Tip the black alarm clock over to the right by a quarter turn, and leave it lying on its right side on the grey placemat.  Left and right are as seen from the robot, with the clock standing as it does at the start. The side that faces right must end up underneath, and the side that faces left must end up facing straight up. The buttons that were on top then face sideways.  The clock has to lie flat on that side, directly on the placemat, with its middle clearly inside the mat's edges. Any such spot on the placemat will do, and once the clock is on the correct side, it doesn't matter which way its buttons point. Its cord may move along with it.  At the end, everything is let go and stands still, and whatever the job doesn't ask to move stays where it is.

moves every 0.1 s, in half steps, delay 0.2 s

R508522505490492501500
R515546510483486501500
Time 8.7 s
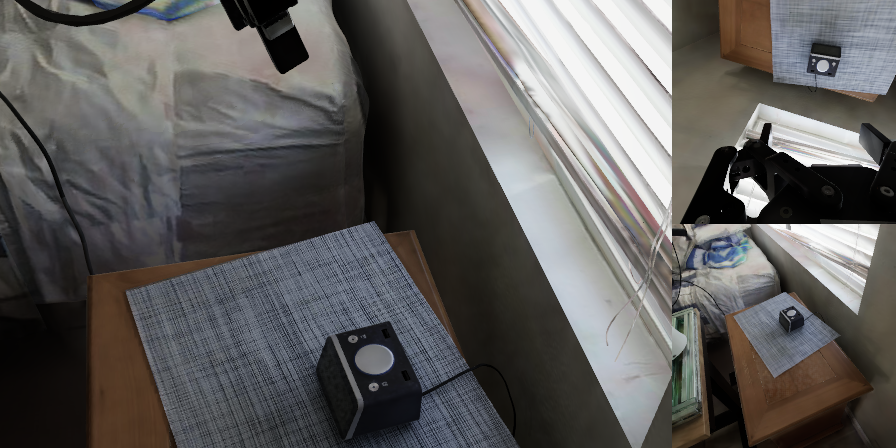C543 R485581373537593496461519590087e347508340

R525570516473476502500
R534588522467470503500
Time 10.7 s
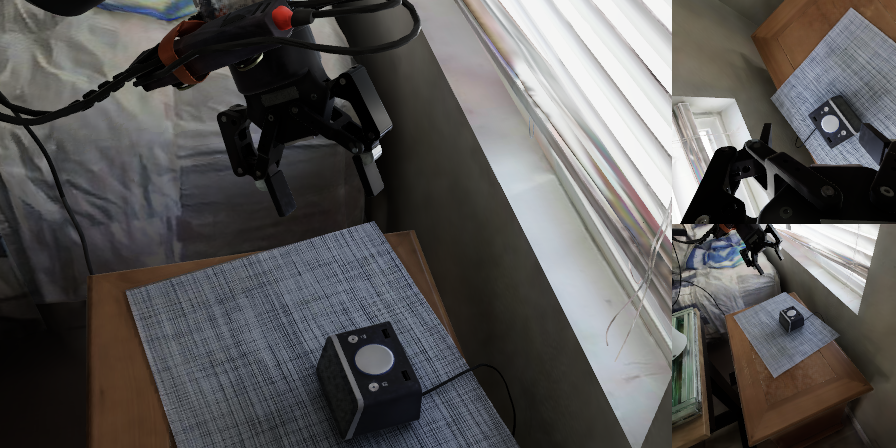C543 R495631385535582455416549524087e405496360

R525562531475486513500
R523572538473484516500
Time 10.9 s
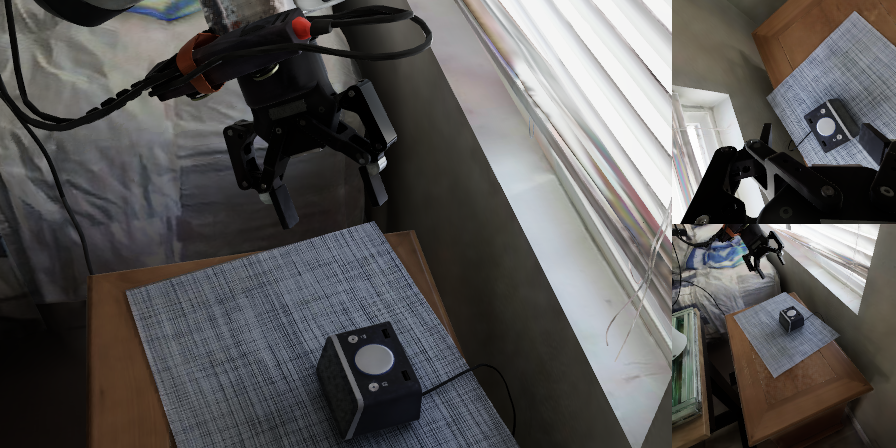C543 R496636386534580451413547517087e414498361

R523580538470482517500
R522562533475484513500
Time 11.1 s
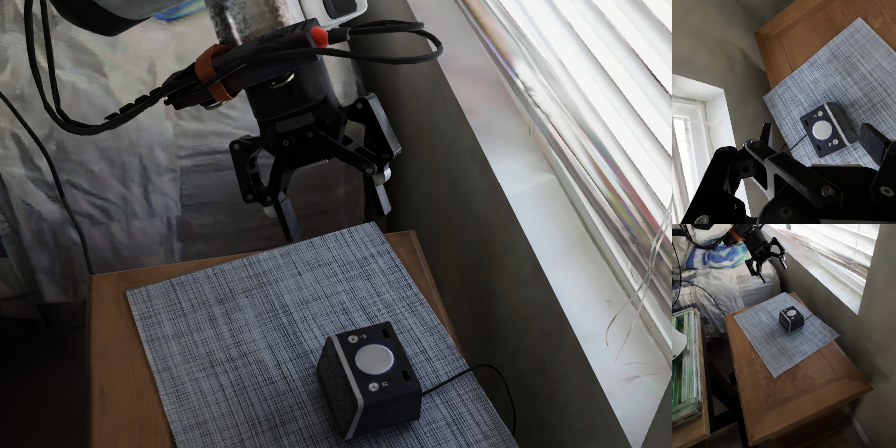C543 R497641388533579448411544510087e422501362

R521572537472482518500
R522576536469480523500
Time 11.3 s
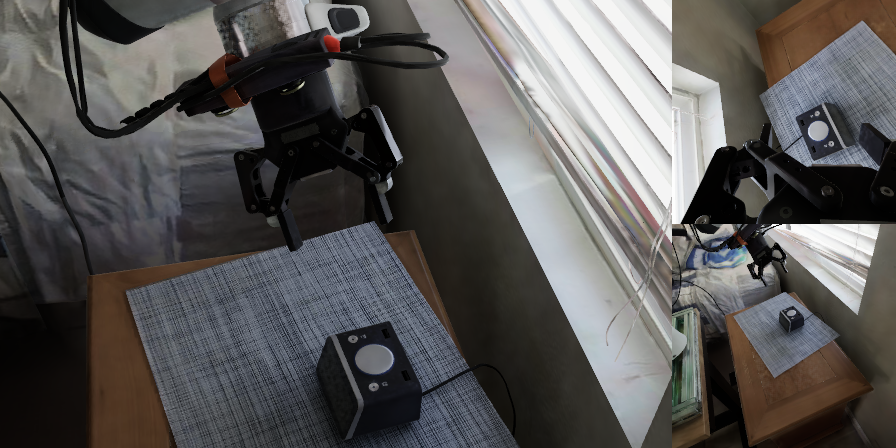C543 R497646390533576444409541503087e429505364

R523560527474484519500
R523570531471484519500
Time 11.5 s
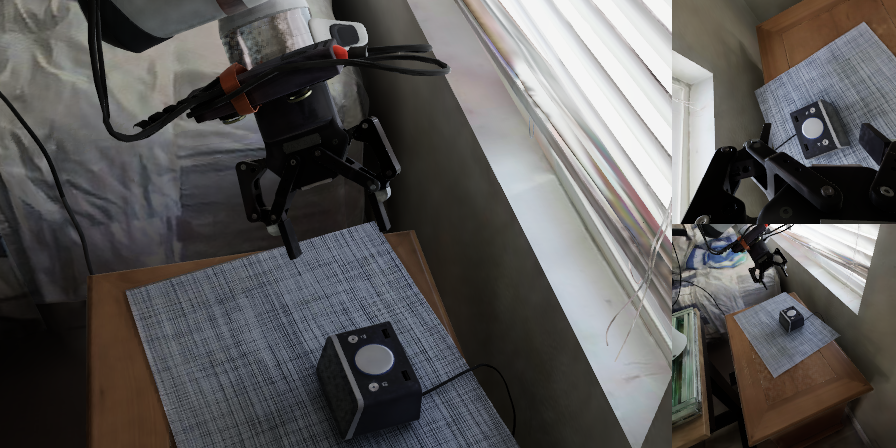C543 R497650392532574441407537496087e436510366

R522576533466480523500
R521560526474484519500
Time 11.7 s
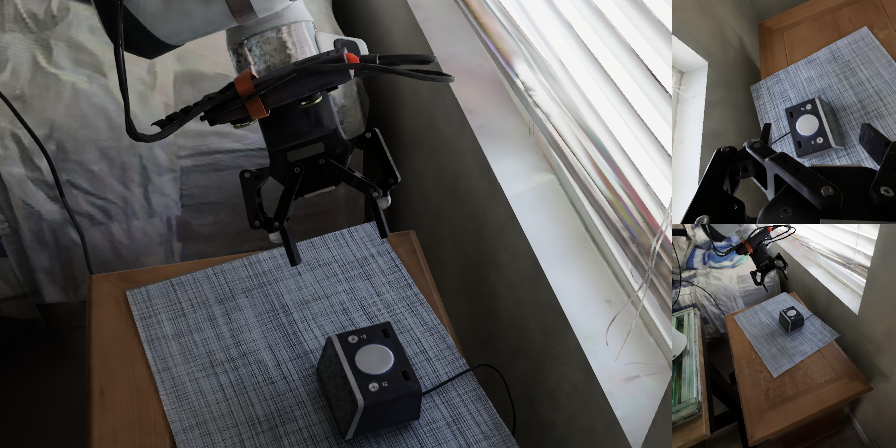C543 R497655394530572437406532491087e442515369

R518564531474484519500
R519560526474486519500
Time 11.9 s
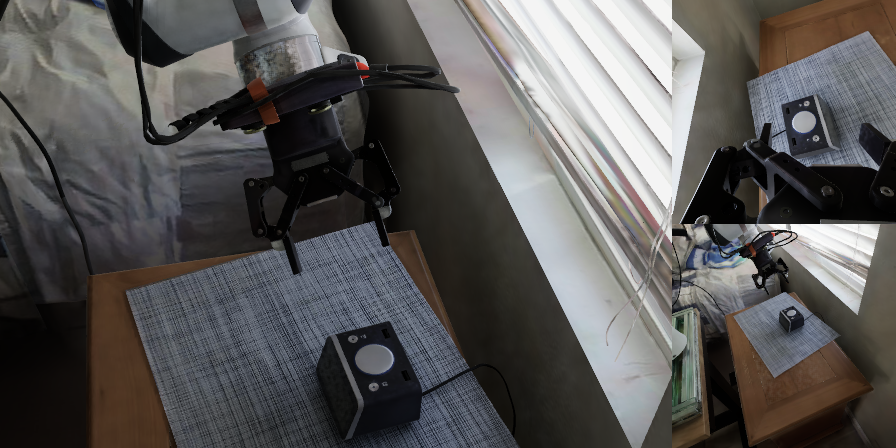C543 R497660396529569434405525484087e446520372

R520556525474486519500
R519540522480490513500
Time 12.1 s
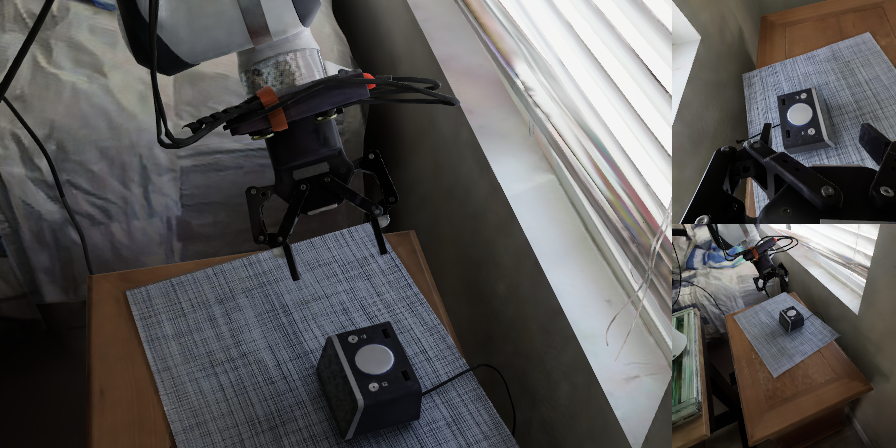C543 R497664398528567431404519480087e450525376

R519536519481490511500
R518528516482492510500
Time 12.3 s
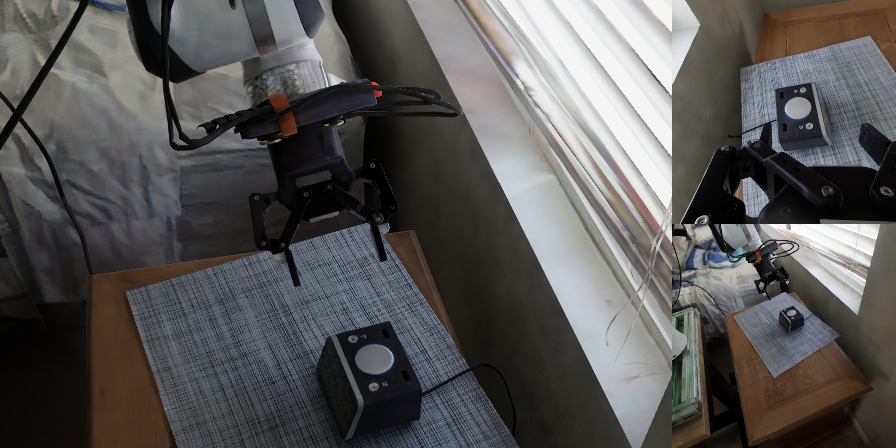C543 R497668400527565429404514476087e452530379

R519524515485492509500
R517522514486492507500
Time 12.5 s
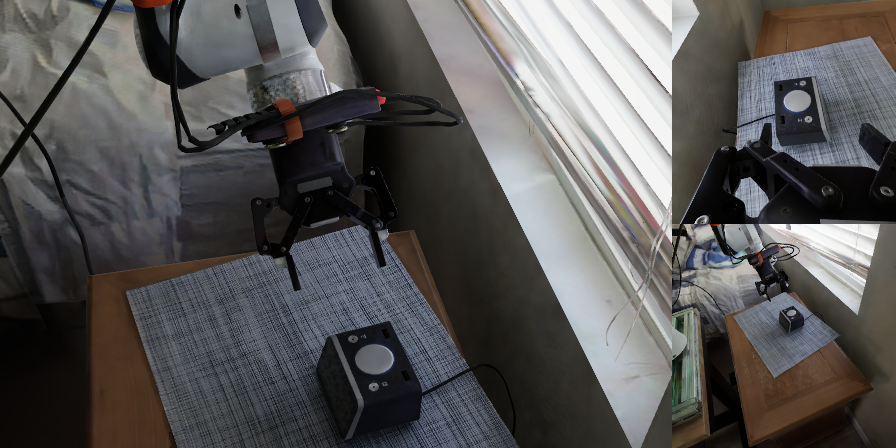C543 R497671400526563427404510474087e454533381

R516518513486494507500
R516516513487494506500
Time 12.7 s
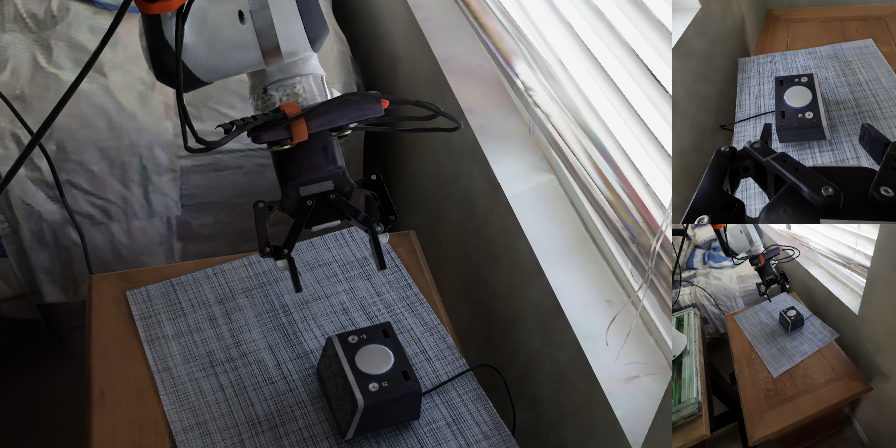C543 R497673401526562426404507472087e455536382

R516516513487494506500
R514514511488494507500
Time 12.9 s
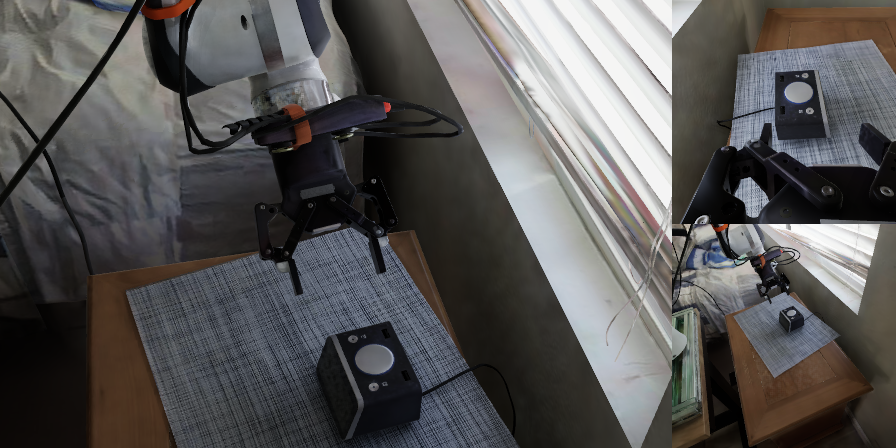C543 R497675402526560424405504470087e455539384

R513510509490496505500
R514504504492498502500
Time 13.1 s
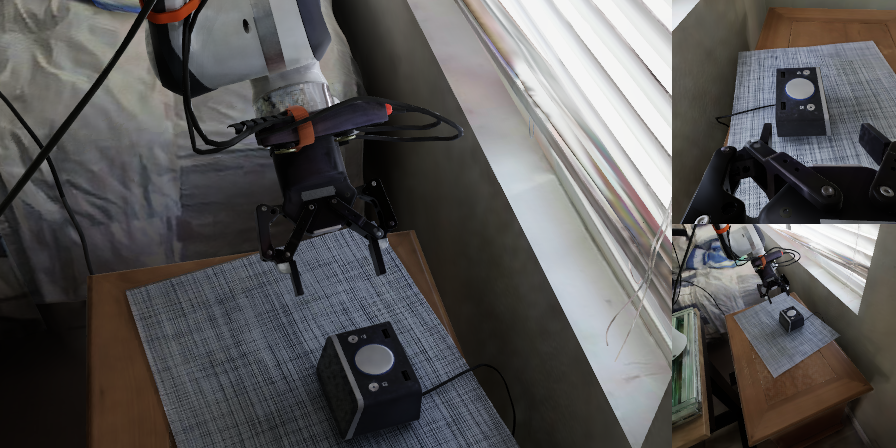C543 R497676403526560424405502469087e456540385

R515500503493498500500
R513496501
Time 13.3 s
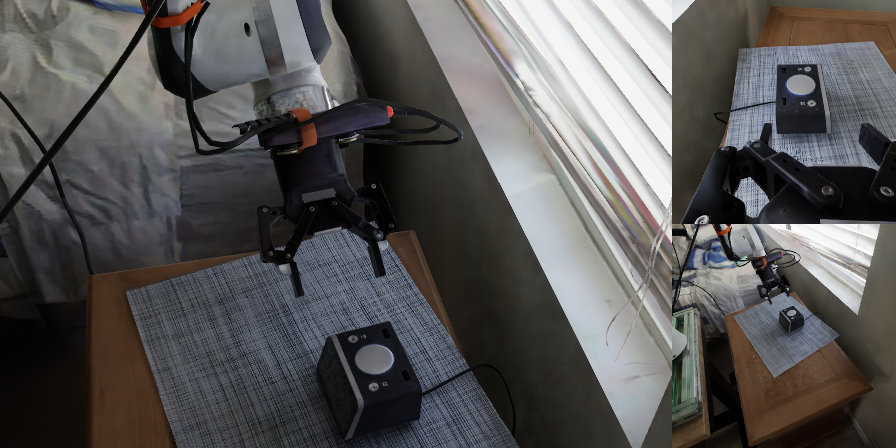C543 R497677403525559423405500469087e456542386

R513494501
R513494501
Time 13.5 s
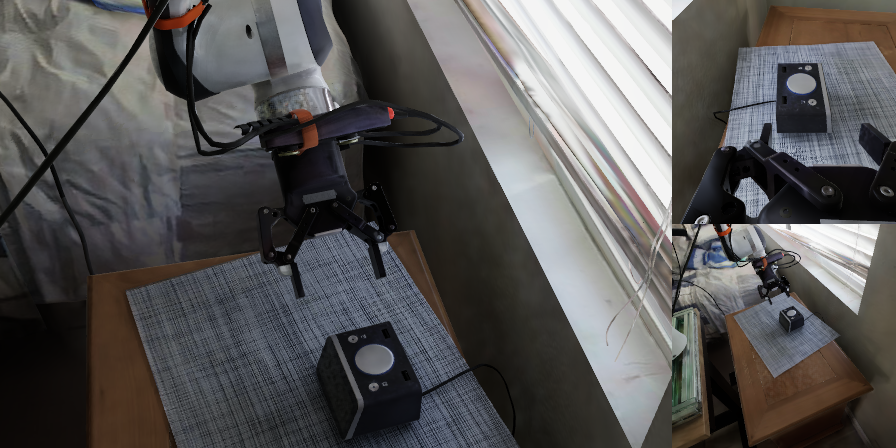C543 R497677403525559423405500469087e456542386

R511496502
R506498502
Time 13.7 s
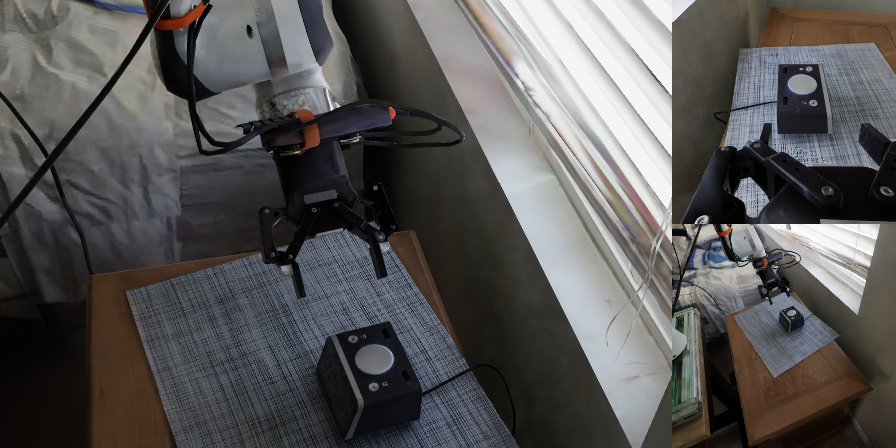C543 R498676403526558423405500468087e456542386

hold
hold
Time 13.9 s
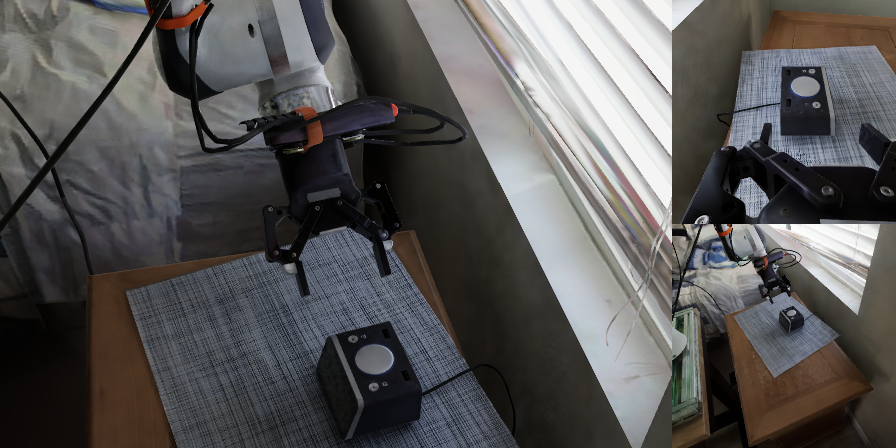C543 R499676404526557422405500468087e456543387

hold
hold
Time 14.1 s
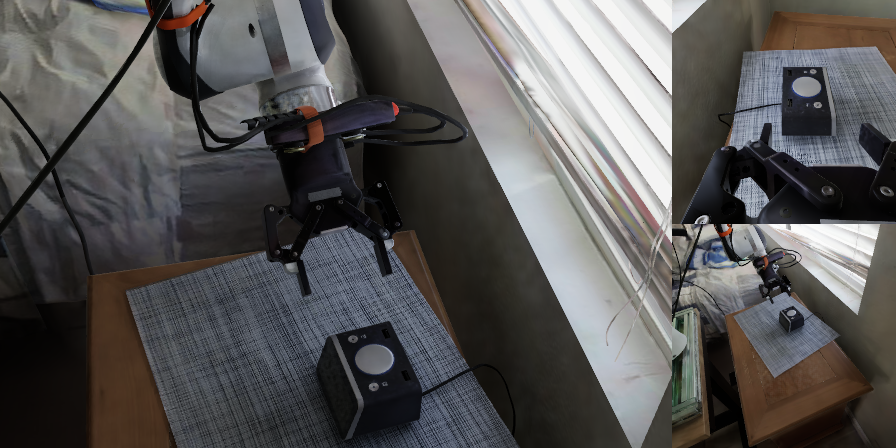C543 R499676404526557422405500468087e456543387

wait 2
R509516479
R518532461502502501500
R523544446
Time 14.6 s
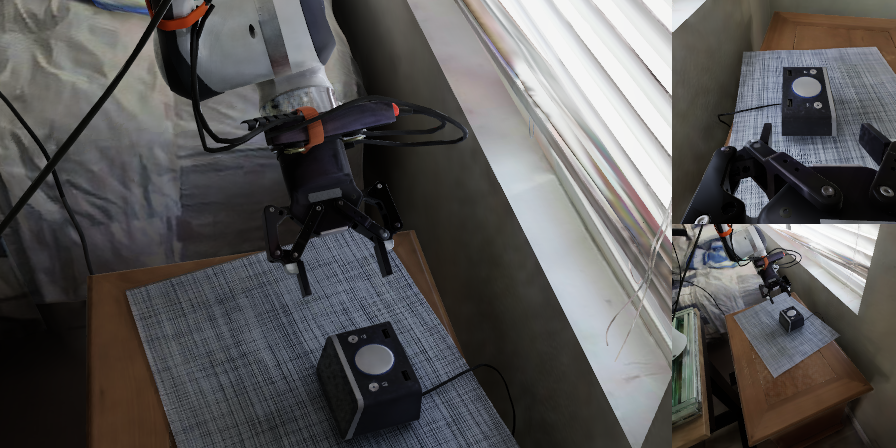C543 R499676403526557422405500468087e456543387

R522552443
R518552450
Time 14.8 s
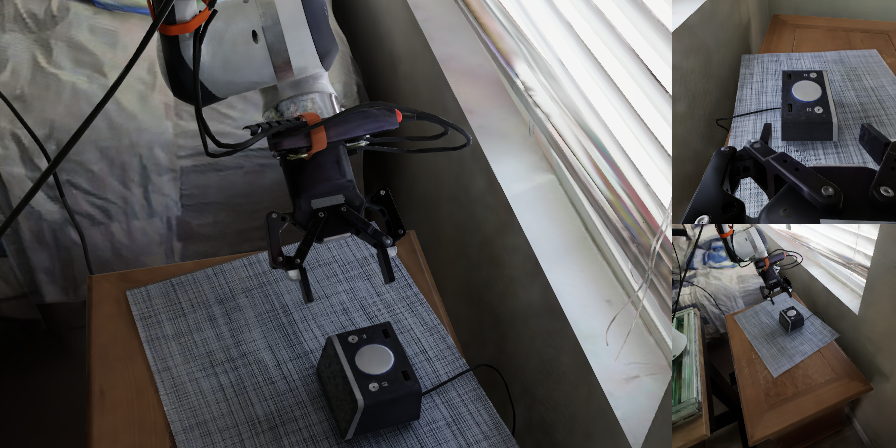C543 R500678399526555421405499469087e457544387

R511538469507500500500
R505532477507498500500
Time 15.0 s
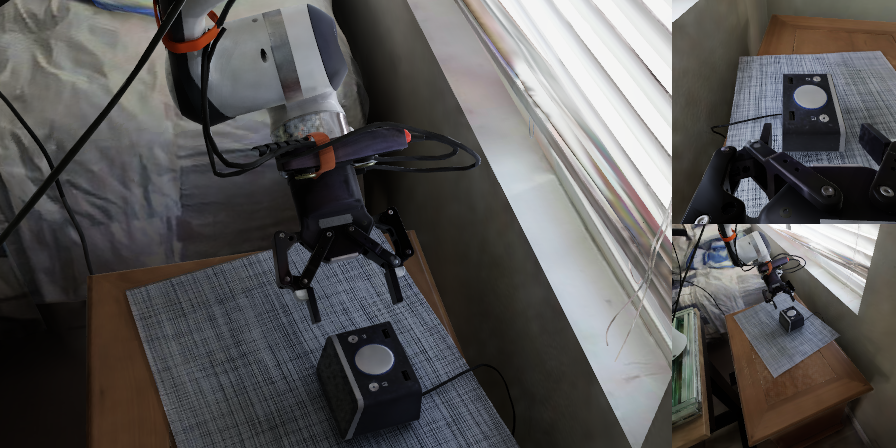C543 R502681395525555420405499469087e458546386

R502526482507498500500
R502524482508498498500
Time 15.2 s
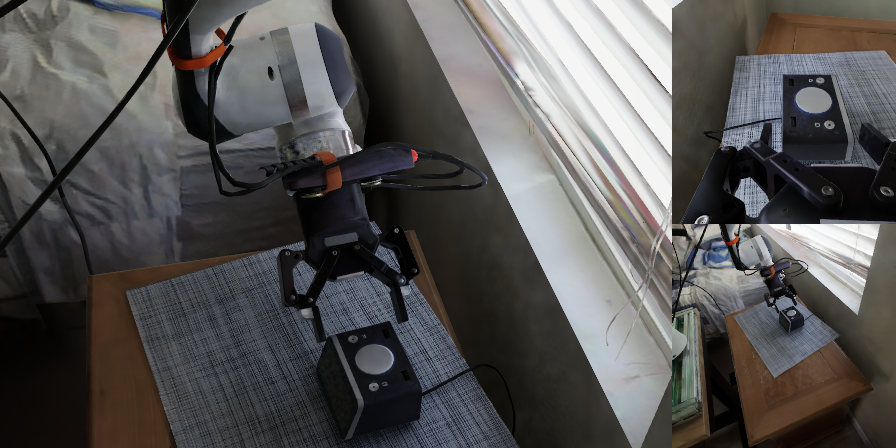C543 R503684392524555420405498470087e459547385

R500524481508498498500
R499524480508500498500
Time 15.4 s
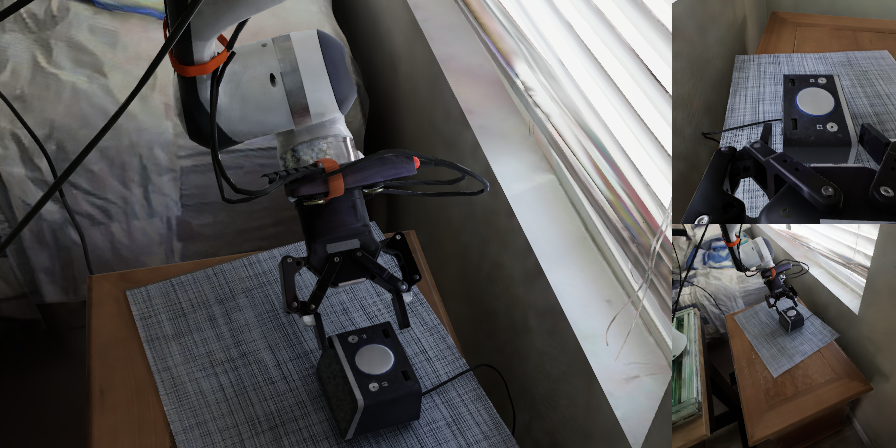C543 R504685391525555420405498469087e459547385

R496522481508500498500
R495522482508500498500
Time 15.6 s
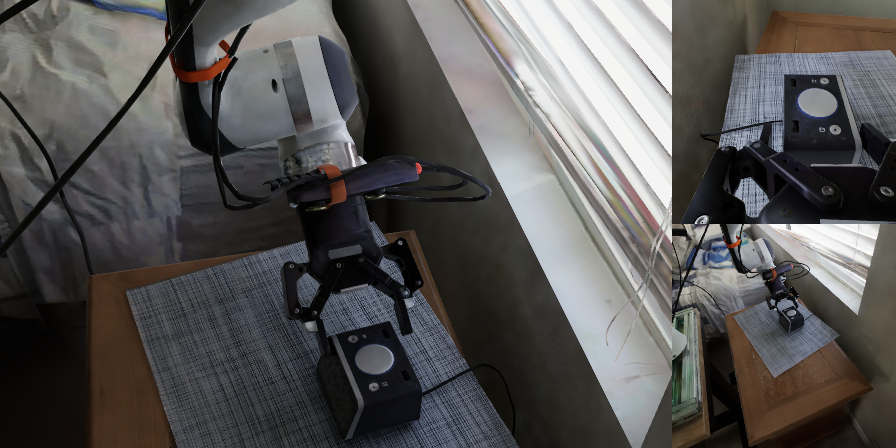C543 R504686390525555420405498469087e460548384

R495522482508500498500
R494518487507500497500
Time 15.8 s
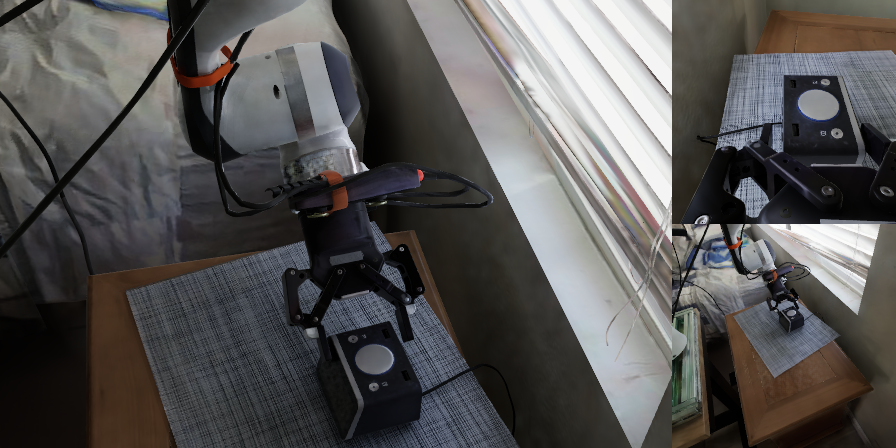C543 R504686388525555420405498469087e460548384

R494516491507500497500
R493514496508500498500
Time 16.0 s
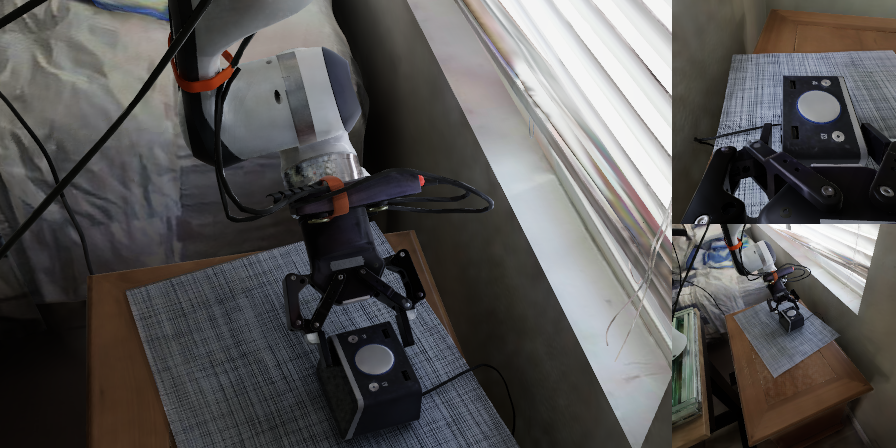C543 R504687387525555420405498469087e460549384

R494512498508500498500
R494510498509500497500
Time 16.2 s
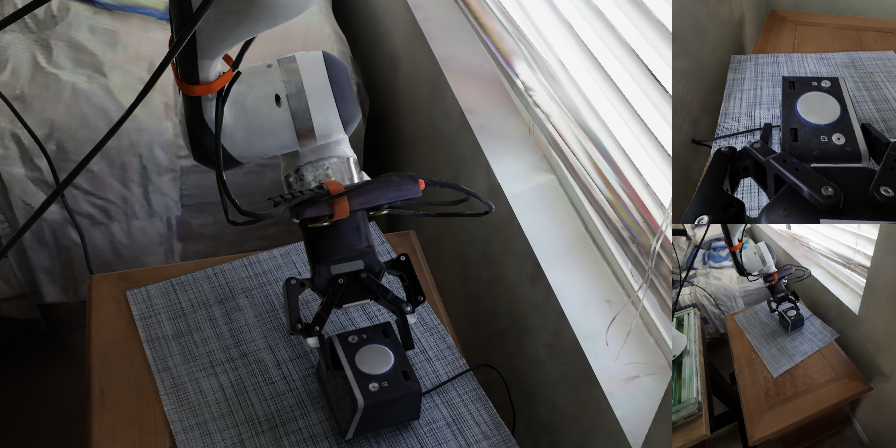C543 R504687387525554420405498469087e460549384

R494510498508500498500
R495508497507500497500
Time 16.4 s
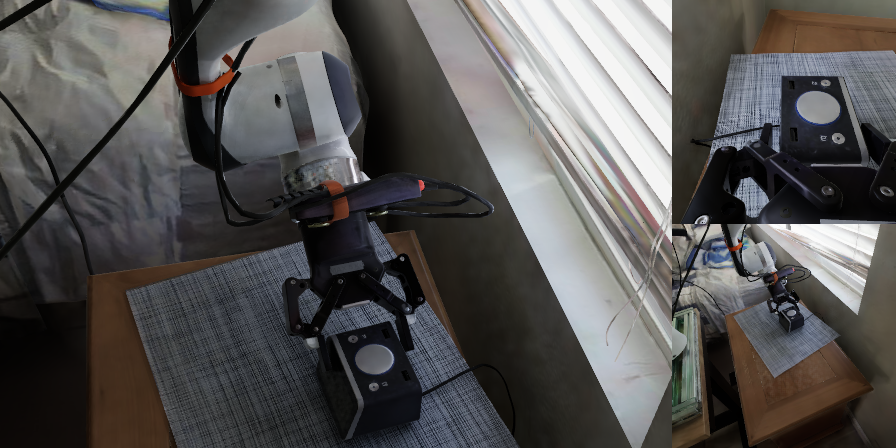C543 R504688387525555420405498469087e460549384

R495502497
R496498500
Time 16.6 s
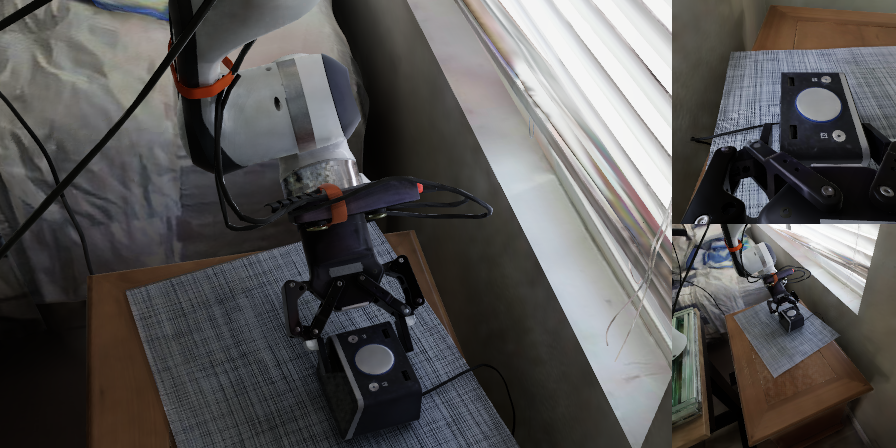C543 R504689387525556421405499469087e461549383

R498494503
R500492504
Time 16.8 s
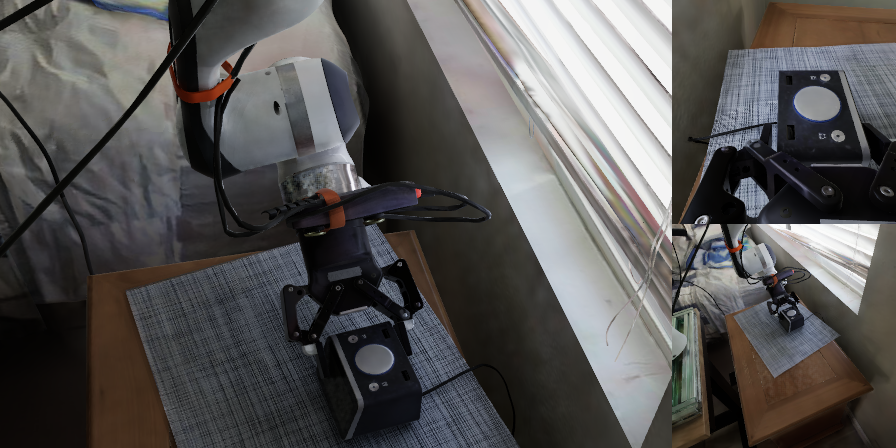C543 R504690386525557422405500469087e461549383

R501490503
R501492503
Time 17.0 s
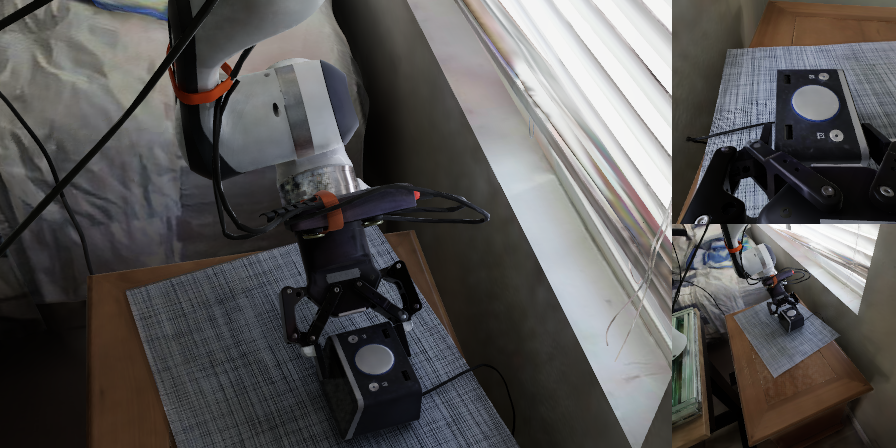C543 R504690386525557422405500469087e461549383

R499494502
hold
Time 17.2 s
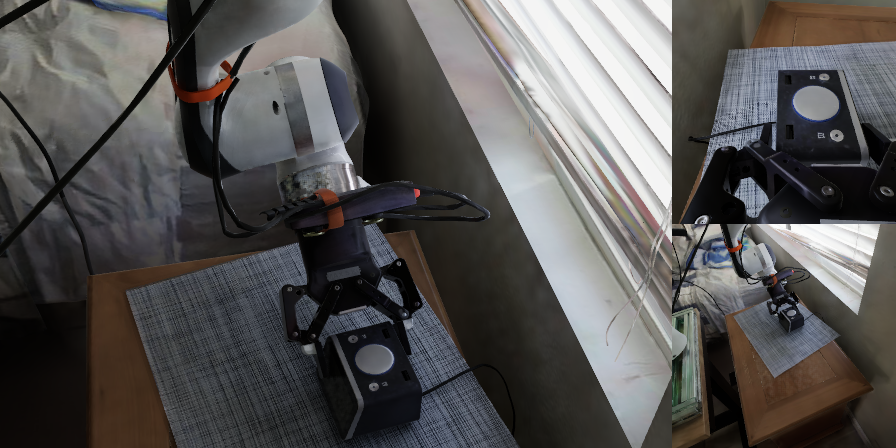C543 R504689387526557422405500469087e461548383

hold
hold
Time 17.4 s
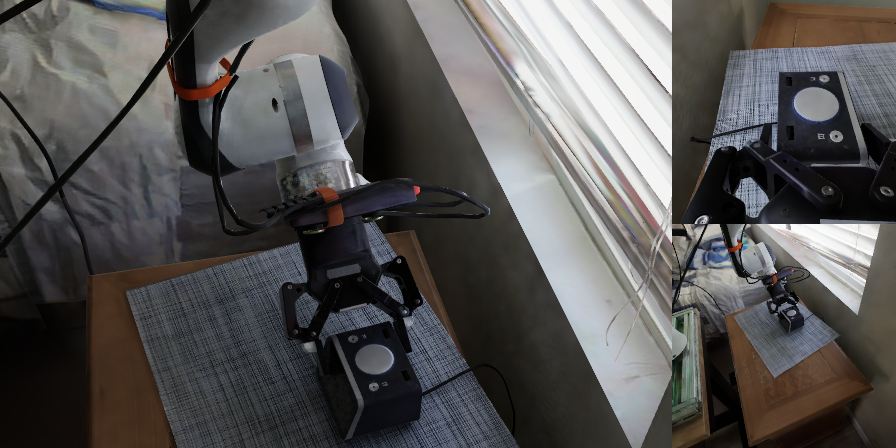C543 R504689387526557422405500469087e461548383

hold
hold
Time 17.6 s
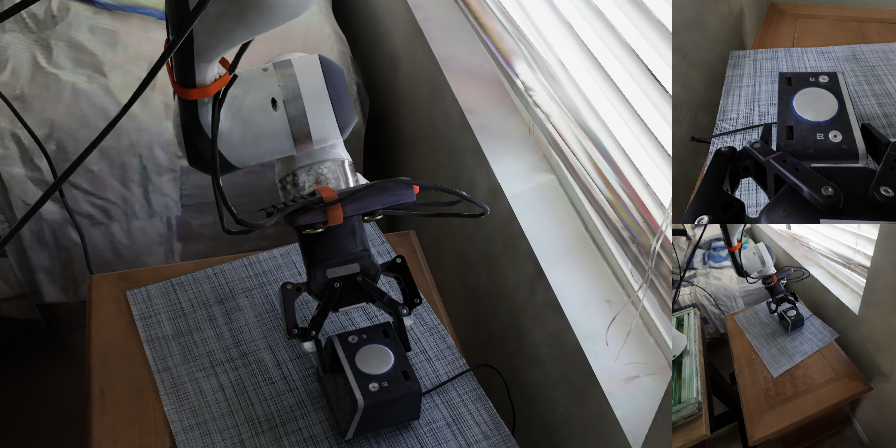C543 R504689387526557422405500469087e461548383

R500502500499500502460
R500502500499500502460
R500502500499500502460
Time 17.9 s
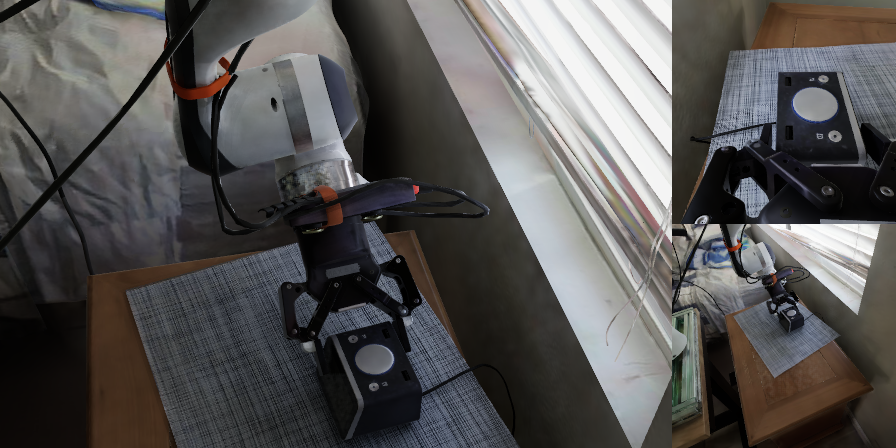C543 R504689387526557422405500469085e460548383

R500502500499500502460
R501502498499500502460
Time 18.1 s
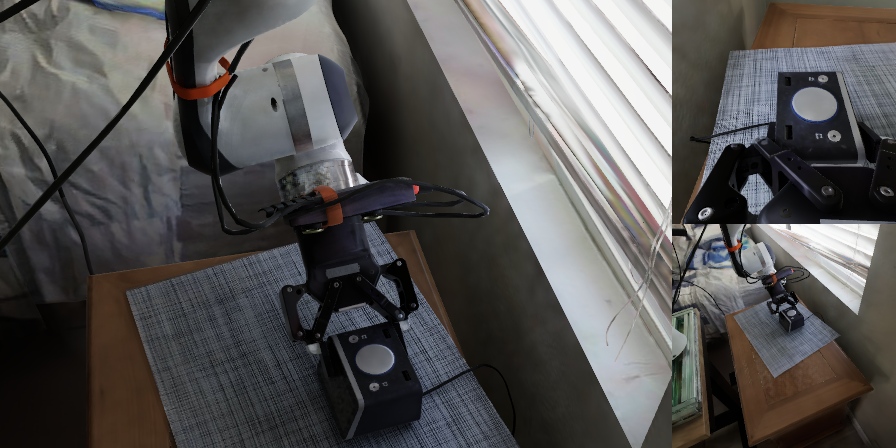C543 R504689387526557422405500469077e460548383

R500502500499500502460
hold
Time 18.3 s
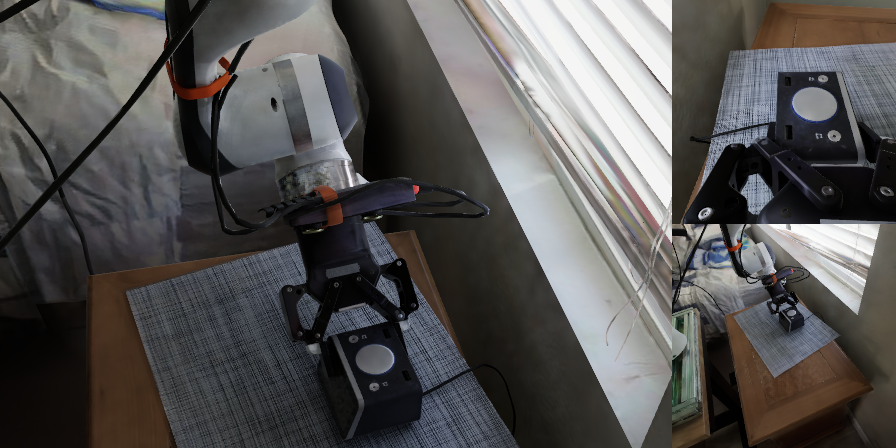C543 R504689387526557422405500469077e460548383

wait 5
R500496500502500501490
R500490500504500500490
R500484500506500502490
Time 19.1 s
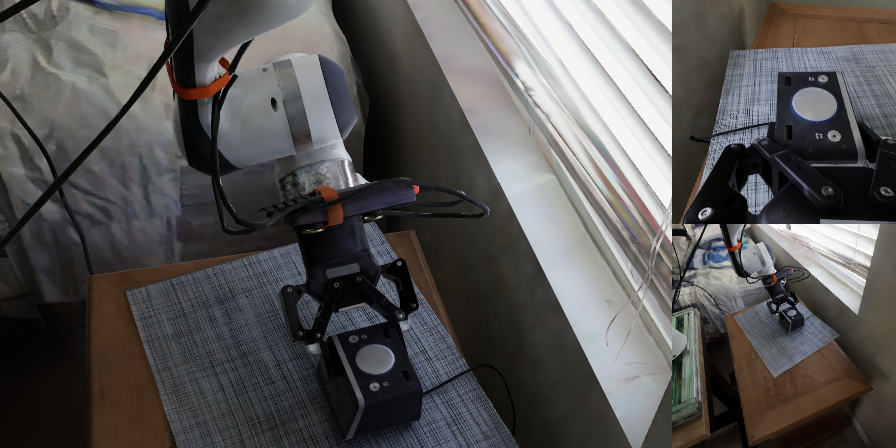C543 R504689387526557422405500469077e461548382

R500478500509500501490
R500474500515498503490
R498470499521498504490
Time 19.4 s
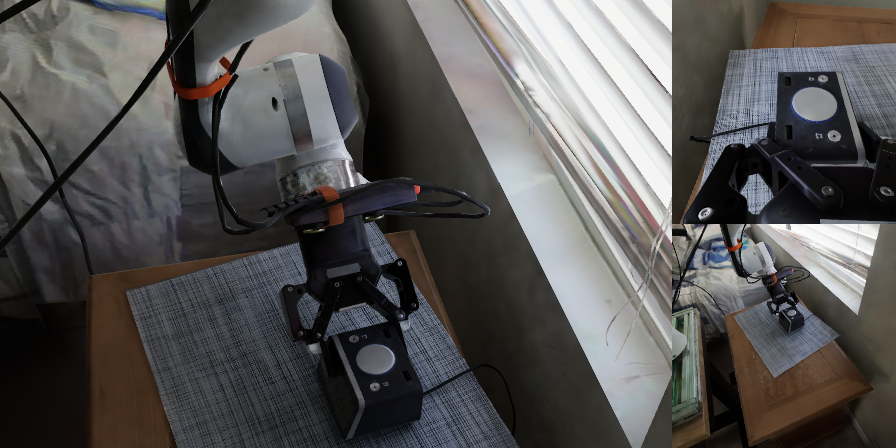C543 R504688387525558422405500469077e461547382

R497464498526496507490
R498462496528496508490
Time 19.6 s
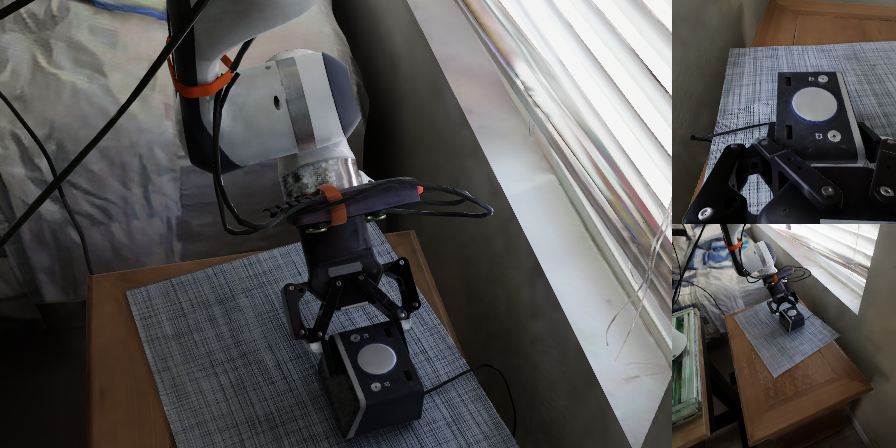C543 R504688387524561425405500469077e461545380

R496464495521496504490
R494464494523494505490
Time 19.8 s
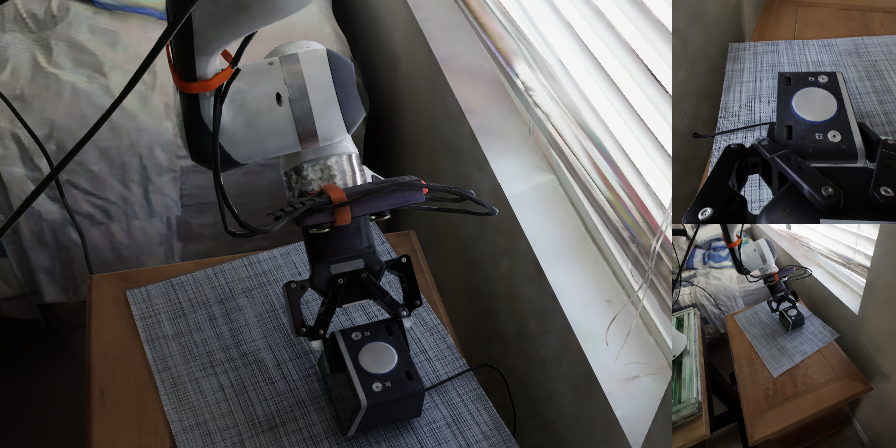C543 R504687387522568430405499469077e460541376

R492464497527494506490
R494464498533492507490
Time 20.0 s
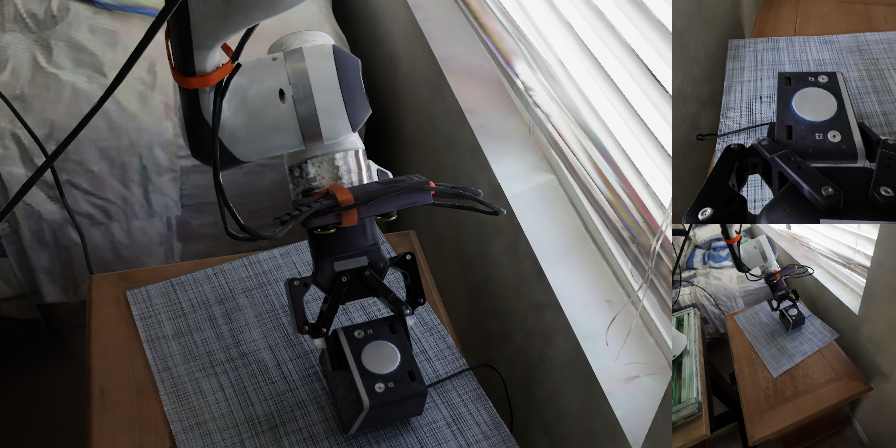C543 R504686387521571433405499469077e460538373

R496466495526494505490
R497464493531492508490
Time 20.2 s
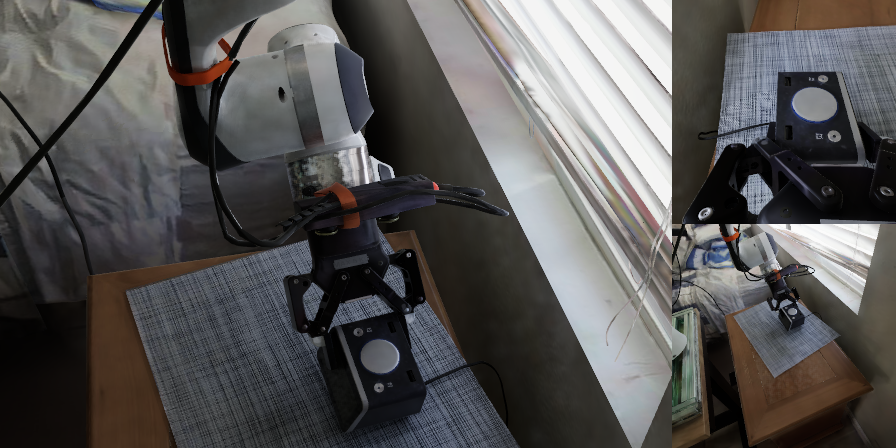C543 R504685388520576439405499468077e459535370

R496464495538492511490
R494468498531492508490
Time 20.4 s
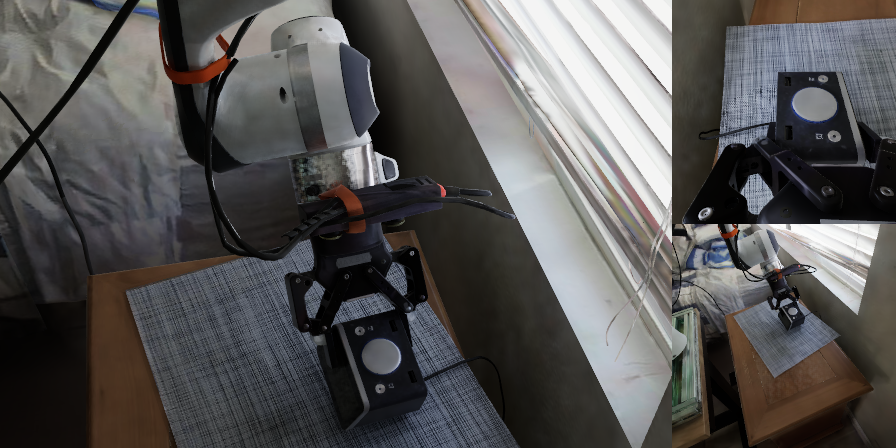C543 R504684387518582446406499467077e458531365

R494466491535494508490
R492468495540492512490
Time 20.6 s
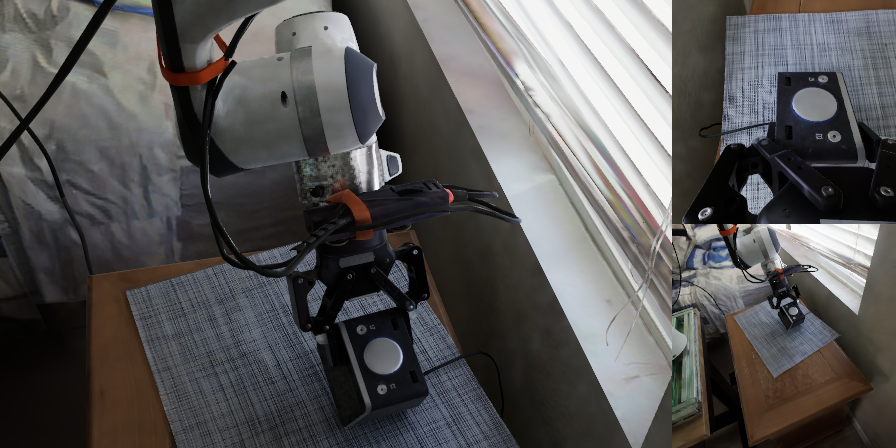C543 R505683387516586452406499466077e457529361

R491470499547492516490
R492468495550494518490
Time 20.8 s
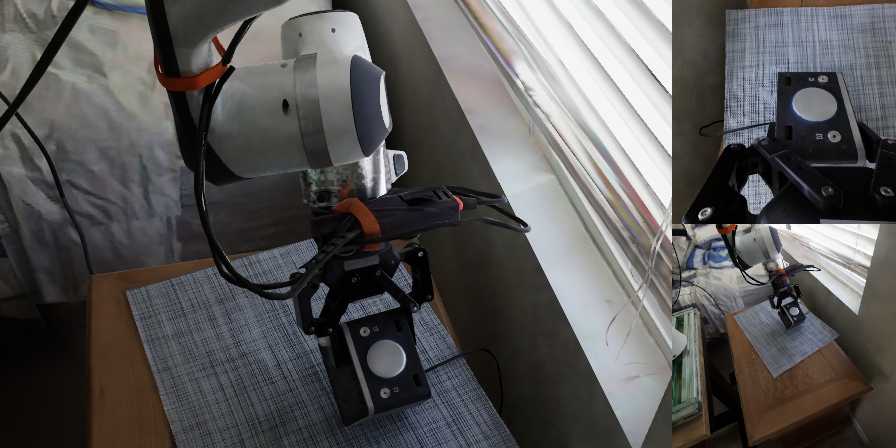C543 R505682387515591461407500464077e456527356

R492470495552494519490
R489472498552494519490
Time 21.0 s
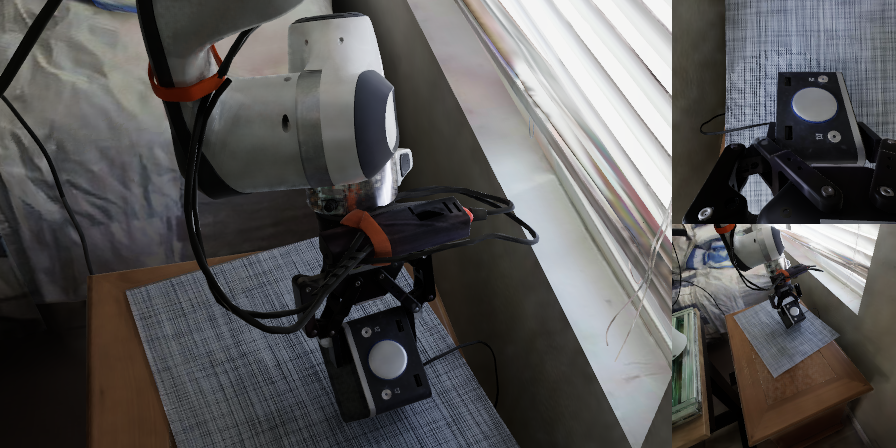C543 R505681387510596473407499462077e456525350

R490476501554494520490
R490480505554494520490
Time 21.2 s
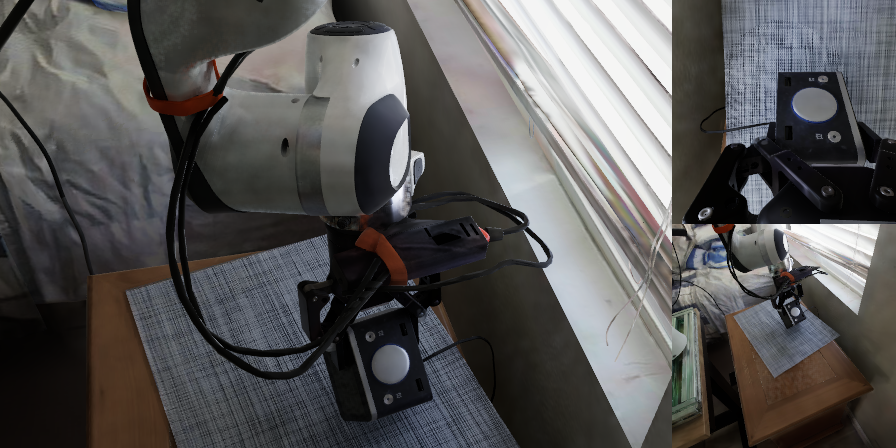C543 R505680385504599489408499461077e454524341

R492486509554494520490
R493494515555494521490
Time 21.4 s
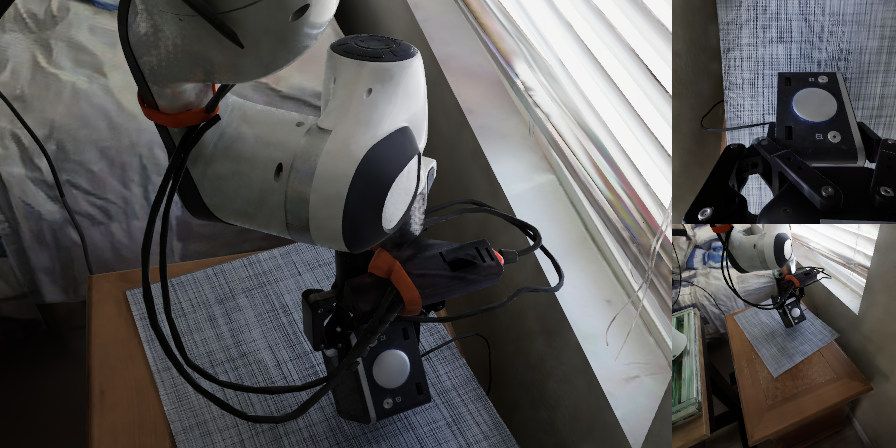C543 R505678384500600498409499460077e453525335

R495502518557494522490
R497508519559496524490
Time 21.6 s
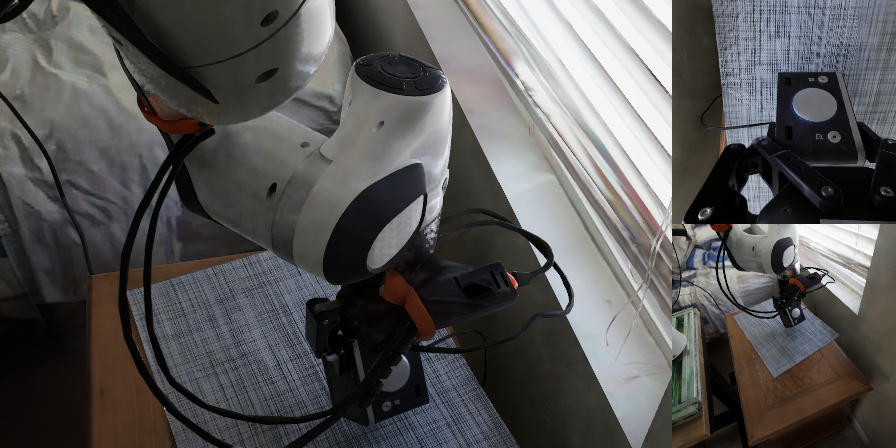C543 R504677383493599512410499457077e452528324

R499512521559496526490
R506514523559496526490
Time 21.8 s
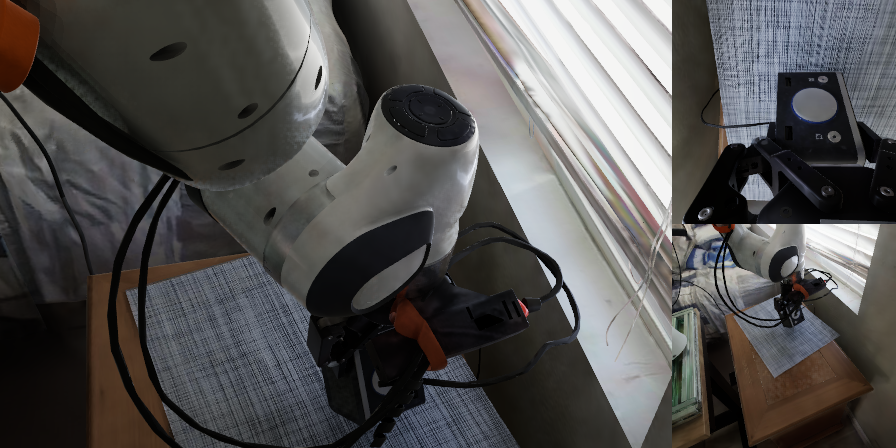C543 R503677383488597522410499456077e451531316

R511516526552496522490
R515518529546498518490
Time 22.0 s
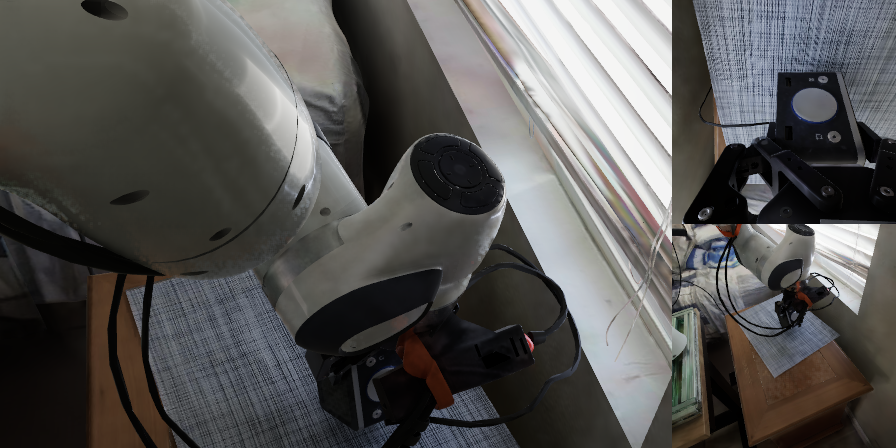C543 R502679382480591536411498455077e449540304

R512516529536498514490
R509514530525500509490
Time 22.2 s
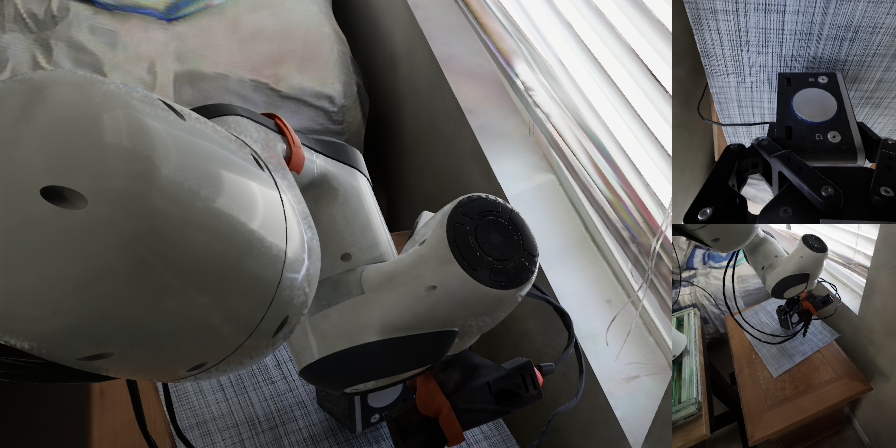C543 R503680382477587543411499454077e448546299

R507512526516500508490
R505510522511500505490
